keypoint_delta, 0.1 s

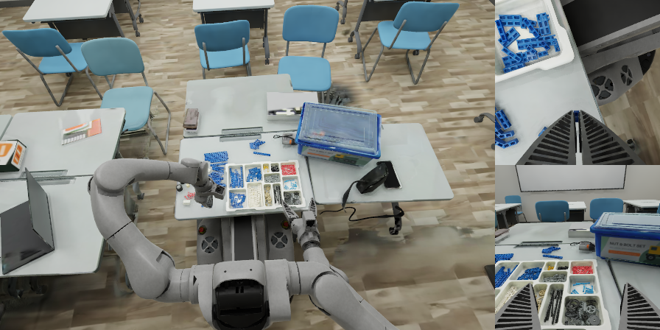R 188 1112 502, -7 37 93, 100 3 7, 119. L -213 1214 532, 1 100 0, -28 0 -96, 5. Camera 1271, -2 85 53, 100 3 0

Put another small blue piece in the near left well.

L533503512500500502497500494
